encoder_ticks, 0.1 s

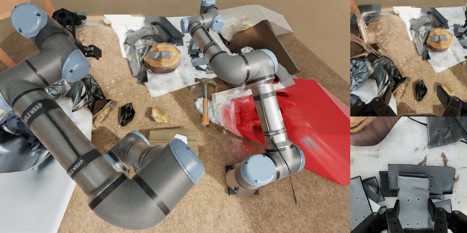R joints -72 -153 -35 -82 90 -66, 866 -161 35, 0 0 -100, 99 -10 0, 57. L joints -45 -54 -110 -85 69 42, 380 360 416, 48 -3 -88, -2 -100 2, 88. Camera -194 39 1002, 48 -2 -88, -1 -100 2
1229,304,1647,1120,3073,1296,57,1532,1437,792,1076,2834,2522,88

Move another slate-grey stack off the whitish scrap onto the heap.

1229,304,1648,1120,3073,1296,43,1532,1437,792,1076,2834,2522,88
